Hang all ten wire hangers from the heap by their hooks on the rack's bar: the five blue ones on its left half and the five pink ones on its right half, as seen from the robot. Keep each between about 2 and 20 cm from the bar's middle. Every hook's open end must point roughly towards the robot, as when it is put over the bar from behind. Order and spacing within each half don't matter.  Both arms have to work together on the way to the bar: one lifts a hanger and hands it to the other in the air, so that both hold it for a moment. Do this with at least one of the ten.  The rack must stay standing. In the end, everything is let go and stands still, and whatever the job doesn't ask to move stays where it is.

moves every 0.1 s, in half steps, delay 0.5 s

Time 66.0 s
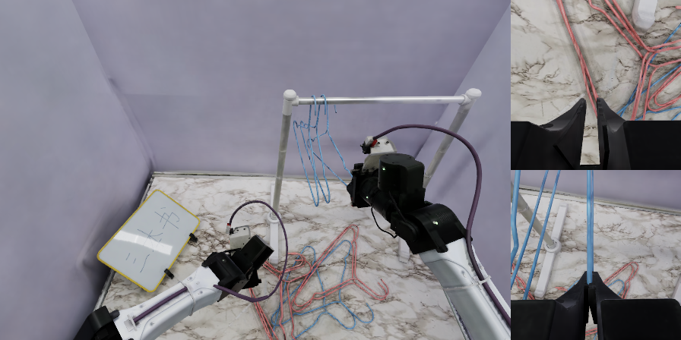C546 R561629362490540591599497512004 L497699328505586552598485516015

R504466506508510502497 L494528506500486508500
R502472502508508502497 L494526508502488510500
R502476500508508502497 L496522508502492510500
R502478496508508502497 L496526508503494512500
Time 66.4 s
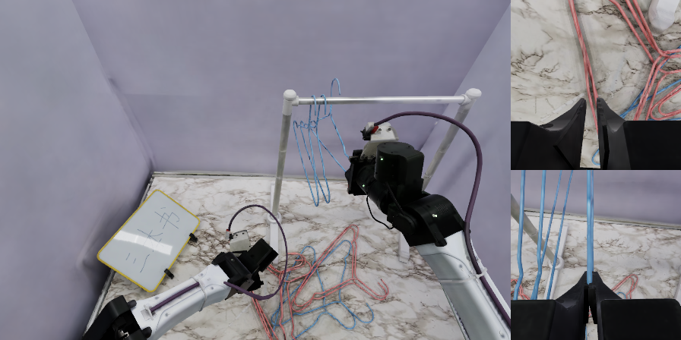C546 R558621364492533594600497509004 L497705327499589546596488526015

R500474492510508504497 L496528508501494512500
R504474492510508504497 L496524510503494512500
R508474494510508504497 L496516510504496510500
R512472495510508504497 L497510512506496510500
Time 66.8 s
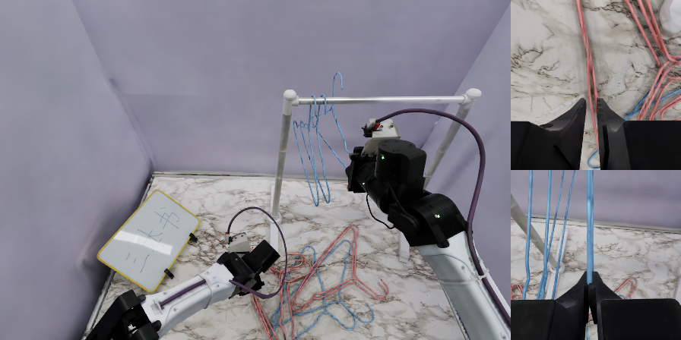C546 R557618364493531595600497508004 L497708327496590544595489531015

R514468497510508506497 L497504512506496508500
R514468497510508506497 L497504512506496508500
R514468495510508506497 L497504512506498508500
R512468495510506506497 L497504512506498508500
